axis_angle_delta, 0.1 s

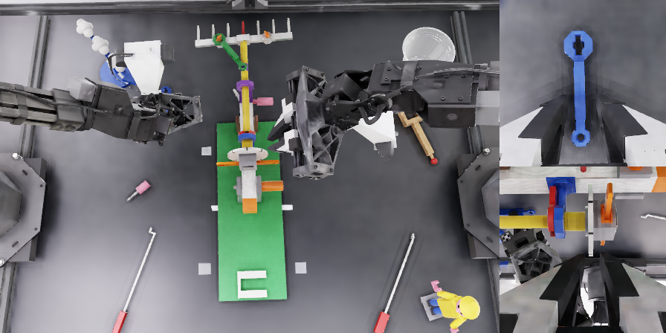R 71 -36 171, -1 58 -82, -100 -3 -1, 12. L 187 160 23, 49 3 -87, 7 -100 0, 21. Camera -156 -7 800, 29 1 -96, -1 -100 -1

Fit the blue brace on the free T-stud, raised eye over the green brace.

right gripper: 1.3
left position: 0.8 0.3 -0.9; rotation: -0.13 -0.11 0.98 0.9; gripper: 2.2
